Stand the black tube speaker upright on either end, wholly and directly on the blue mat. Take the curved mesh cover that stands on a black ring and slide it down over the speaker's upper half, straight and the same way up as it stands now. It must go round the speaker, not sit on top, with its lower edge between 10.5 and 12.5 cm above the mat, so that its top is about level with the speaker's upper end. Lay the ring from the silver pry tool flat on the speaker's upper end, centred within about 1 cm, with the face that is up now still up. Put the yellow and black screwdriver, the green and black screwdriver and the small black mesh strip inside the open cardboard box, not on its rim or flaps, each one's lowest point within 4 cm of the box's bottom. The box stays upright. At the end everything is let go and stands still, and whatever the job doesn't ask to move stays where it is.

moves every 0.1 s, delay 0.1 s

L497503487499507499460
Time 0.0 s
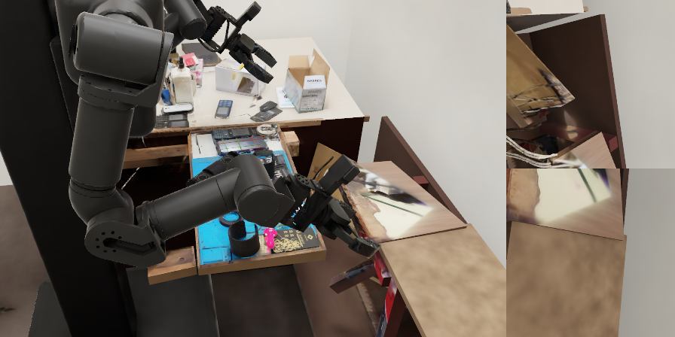C536 R565687443577560523529499404108e435646412 L518657577578561488488497401108e399641554

L493506474498514498460
L489511469498517498460
L488512469498517498460
L488513469498518499462e478483515
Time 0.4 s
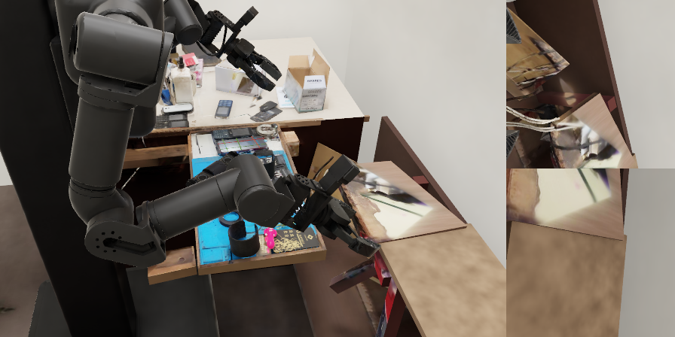C536 R565687443577560523529499404108e435646412 L516658564576557469465496406063e393637556

L488513468498518499471e482483520
L488514470501518500484
L488515468503517500494
L490515468506517501500
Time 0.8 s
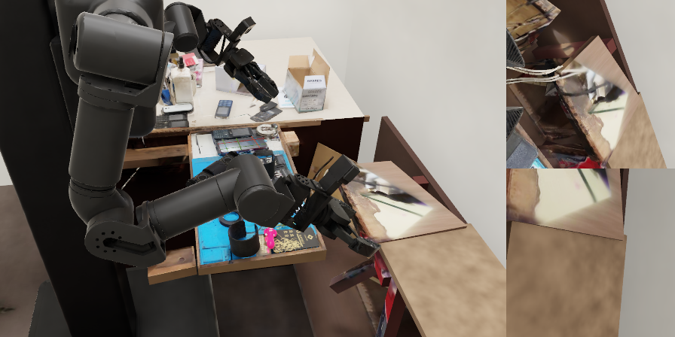C536 R565687443577560523529499404108e435646412 L512663552567556452443498418035e388632562

L489516467508517502500
L490515467509517501500
L489515466509518501500
L490515466509518501500
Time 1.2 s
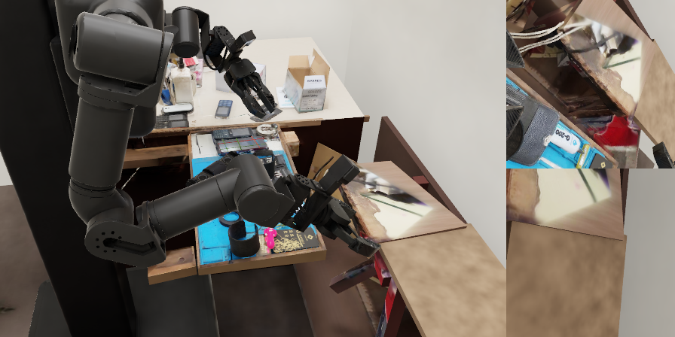C536 R565687443577560523529499404108e435646412 L508669539554564445425505434034e389628571

L491515467509518501500
L491515467508517501500
L491516468509517501500
L491516471510516503500
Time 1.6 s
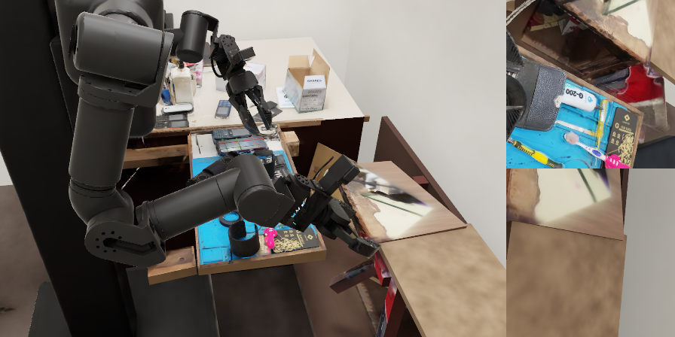C536 R565687443577560523529499404108e435646412 L504675527539572442412512454034e397626581

L492515474511514505500
L493512474512514505500
L494511474513514505500
L494512474513514505500
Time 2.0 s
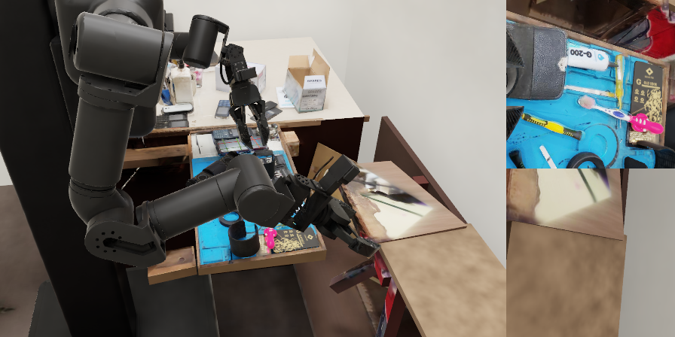C536 R565687443577560523529499404108e435646412 L501682518523584451404510473034e412628587

L494512474512514505500
L497508484507508503500
L499507486506507503500
L497510487508508504500
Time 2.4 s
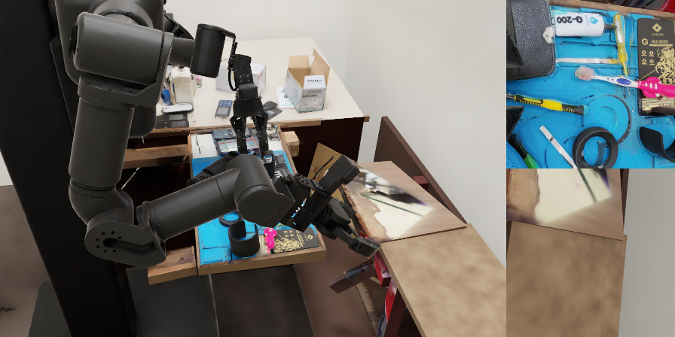C536 R565687443577560523529499404108e435646412 L498686511511591460401507488034e429631587

L497509485508508503500
L498505491504505502500
L499504492503504502500
L499505494504504502500
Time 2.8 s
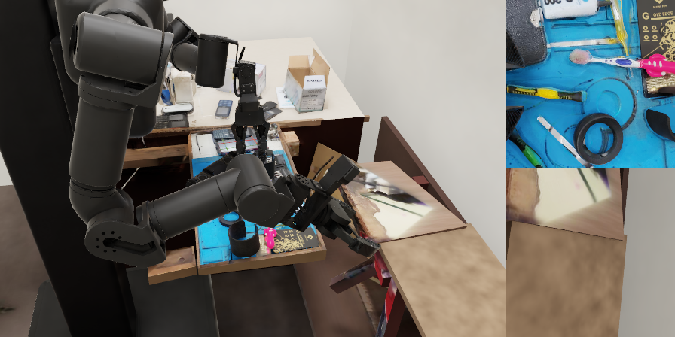C536 R565687443577560523529499404108e435646412 L497689507505594466400504497034e438633584

L498505492504504502500
L498505494504503501500
L499504495503503501500
L499504495503503502500
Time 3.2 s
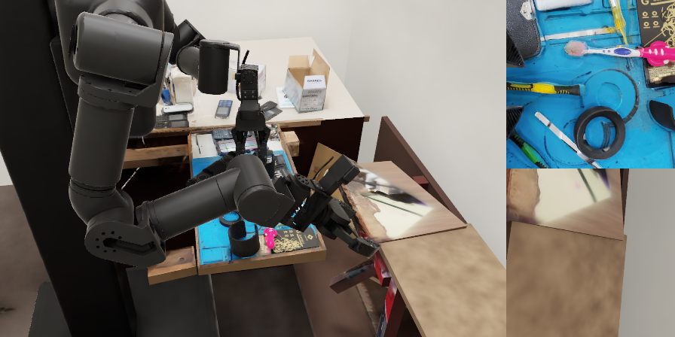C536 R565687443577560523529499404108e435646412 L496691505501596471400501502034e444633582

L500504495503503501500e518497497
L499503495503503501500e517496499
hold
hold
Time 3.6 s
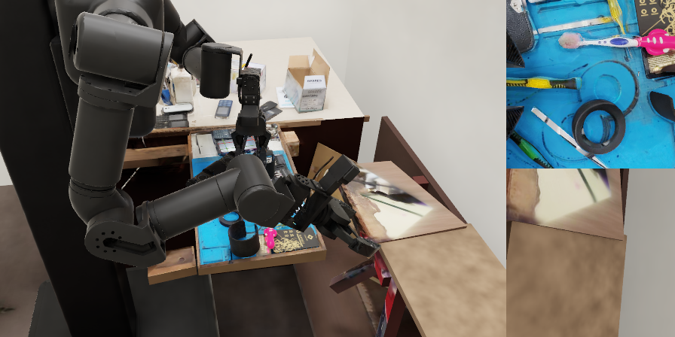C536 R565687443577560523529499404108e435646412 L496691503498597474400500505034e448633580

hold
hold
L501510498500500500491
L502519496500500500491
L501527495500500501493
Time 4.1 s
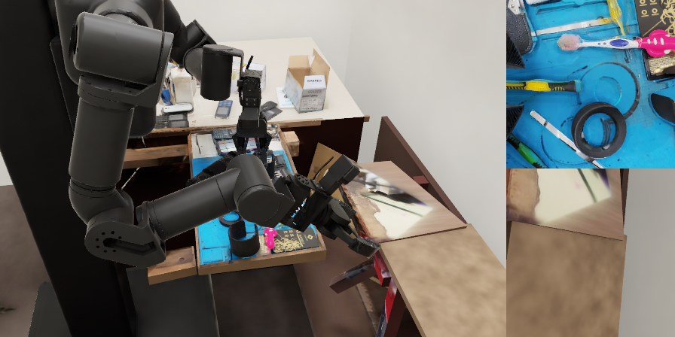C536 R565687443577560523529499404108e435646412 L497695502499597475400500505028e448634579

L502529495
L501524497
L499519498
L500515498
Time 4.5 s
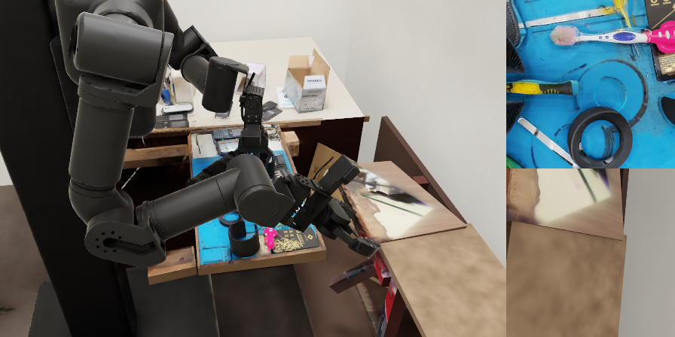C536 R565687443577560523529499404108e435646412 L498705501499597475400500505025e446636577

L499513499
L500508499
L499504499
L500501499499500500475
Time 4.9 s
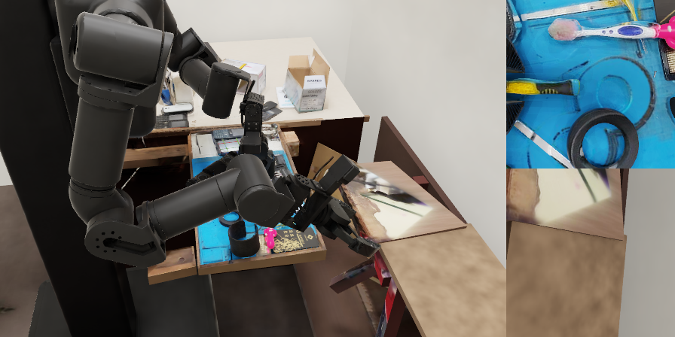C536 R565687443577560523529499404108e435646412 L497708501498597475400500505025e445637576

L500501499500500500474
L500501500500500500483
L500500500500501500488
L500500500500501500488
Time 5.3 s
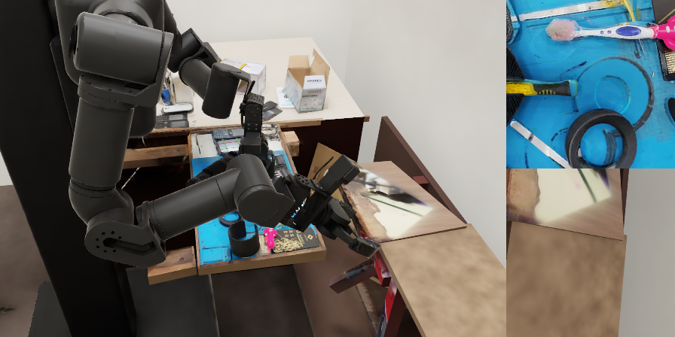C536 R565687443577560523529499404108e435646412 L497708500498597474400500505012e445637576

L500500501500500500488
L497489495
L494477489
L493462479
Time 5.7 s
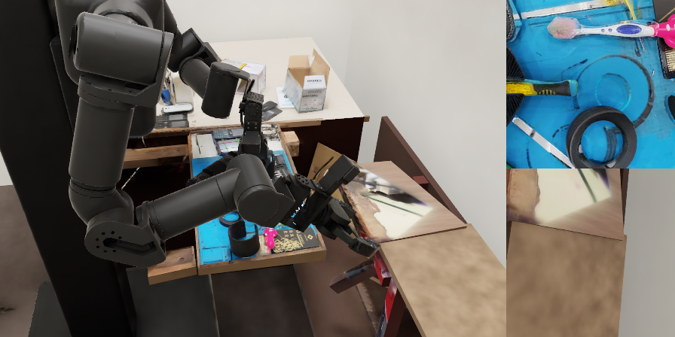C536 R565687443577560523529499404108e435646412 L496705500498597475400499505012e447637575

L492455474
L496470481
L499489491
hold
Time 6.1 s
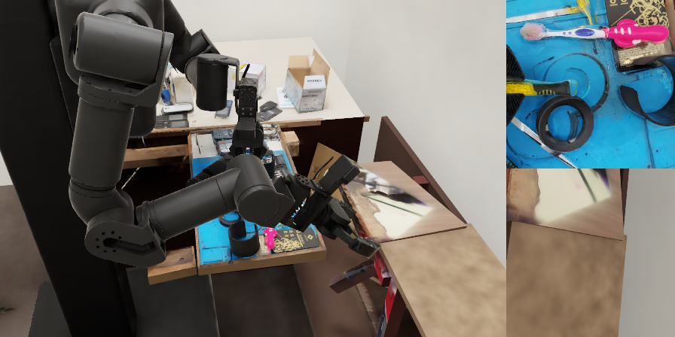C536 R565687443577560523529499404108e435646412 L494694493498597474400499505012e452636573

hold
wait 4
L504493512501499500490
L507487523502499500490
L512482530503498499490
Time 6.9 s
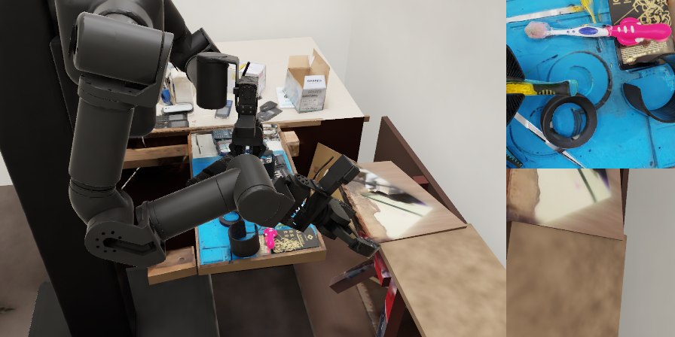C536 R565687443577560523529499404108e435646412 L495691497498597476400499505012e453635575

L512481530503498498490
L513480530503498498490
L512480530503498499490e508479523
L513479530503498499490e508476523
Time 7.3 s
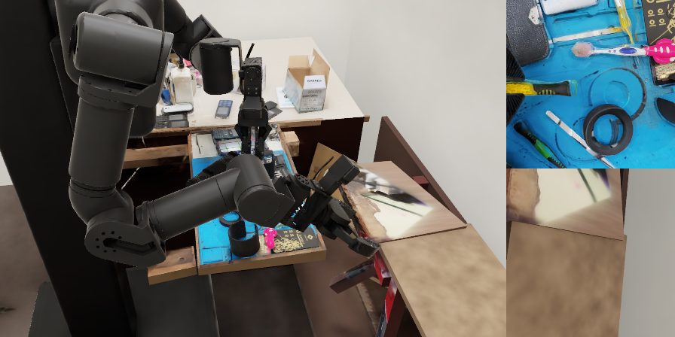C536 R565687443577560523529499404108e435646412 L498684509499598479400499502012e454628583

L514479531503498498490
L512480531503498498490
L512480531503498498490
L512480530502498499490e501474521
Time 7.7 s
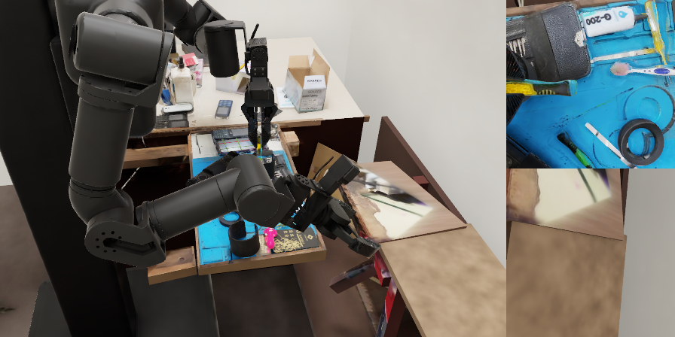C536 R565687443577560523529499404108e435646412 L503676521501599484400501500012e455620592

L512480530502498499490e502472521
L515480533504498498490
L514482532503499498490
L513484533503498498490
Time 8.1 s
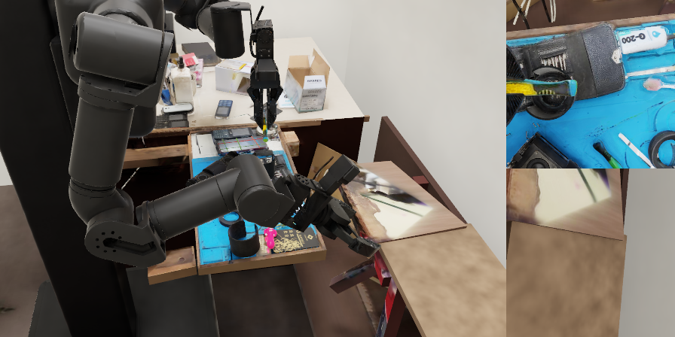C536 R565687443577560523529499404108e435646412 L507669533501599487400501498012e454610599

L514485534503497498490e492475517
L512487533503498499490e494474516
L515486536504498498490
L514489536504497499490
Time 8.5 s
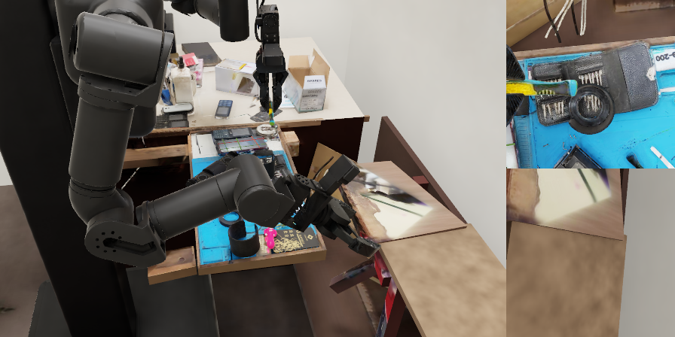C536 R565687443577560523529499404108e435646412 L511664546503600491400503495012e451602605

L514490536504497499490
L514492536504497499490
L514493537504497498490
L513495537504497498490e491482508
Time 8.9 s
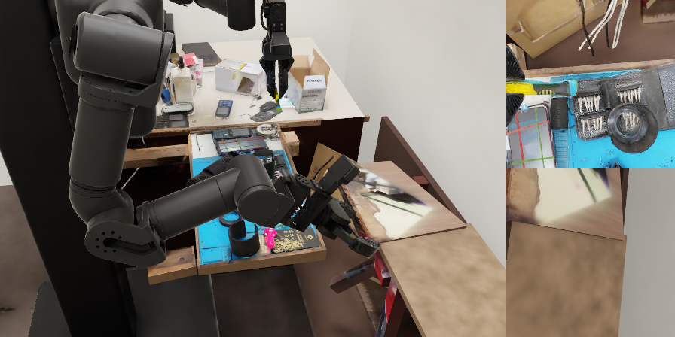C536 R565687443577560523529499404108e435646412 L516661560505600497400504492012e447596608

L513495537504497499490e493483507
L513495538504497499490
L513496537504497499490
L513496537504497499490
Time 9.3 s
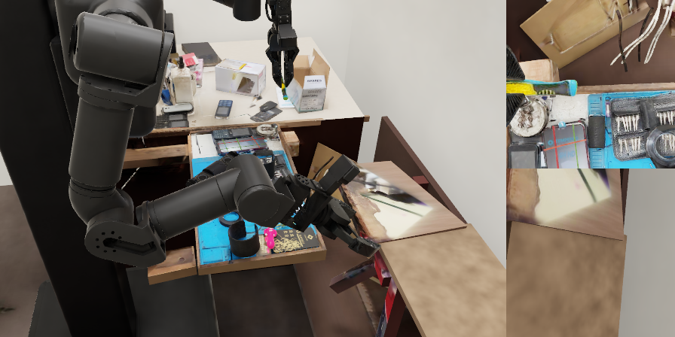C536 R565687443577560523529499404108e435646412 L521659574506600502401506489012e444591610

L513496536504498499490
L513496537503497499490
L513496537503497499490
L513496538504497499490
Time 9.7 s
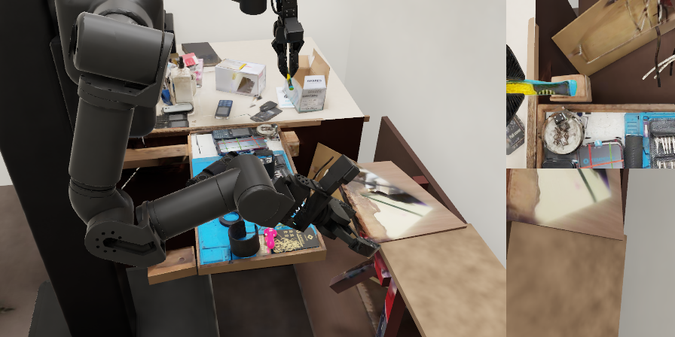C536 R565687443577560523529499404108e435646412 L525658588506600507401507487012e443589611

L512497537504497499490
L512497537504497499490
L513498538504497499490
L513498537504497498490
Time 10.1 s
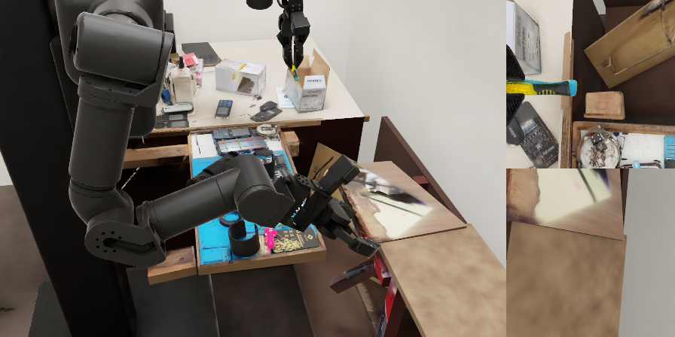C536 R565687443577560523529499404108e435646412 L530658602507599513402509484012e443588611

L513499536503497498490
L513500536503498499490
L513500536504497499490
L513500535504497499490
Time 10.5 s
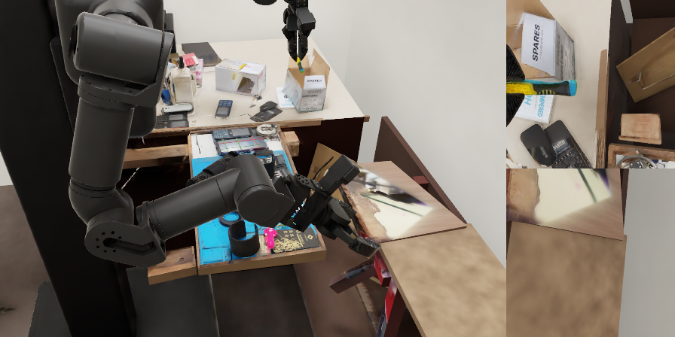C536 R565687443577560523529499404108e435646412 L535657617508598518403511481012e445588611

L512502535503498499490
L512502536503498499490
L511502536503497499490
L511502532503497499490
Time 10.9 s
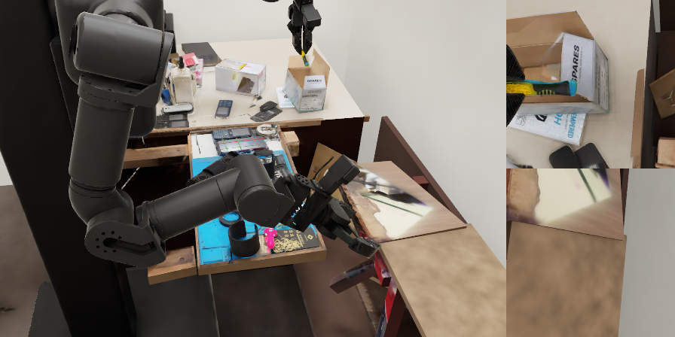C536 R565687443577560523529499404108e435646412 L539658630509597523403514479012e448589610

L509502528503498500490
L508502522502499500490
L505501513
L503500511501499499490
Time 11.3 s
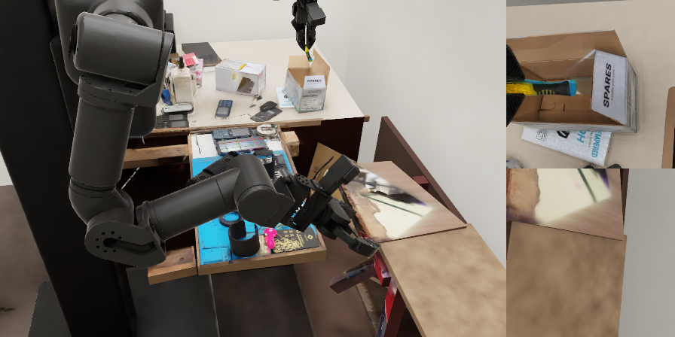C536 R565687443577560523529499404108e435646412 L542659639508596526404514477012e452590608

L504501511
L504501511501499500490
L504501509
L503501507
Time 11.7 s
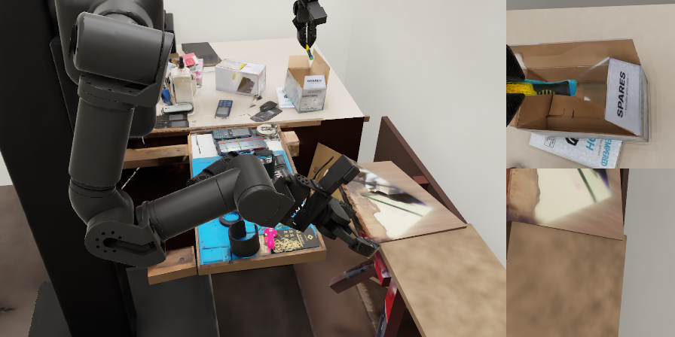C536 R565687443577560523529499404108e435646412 L544659643508596527404515477012e454590608

L502501507501499500490
L502500506
L503501505
L502500507
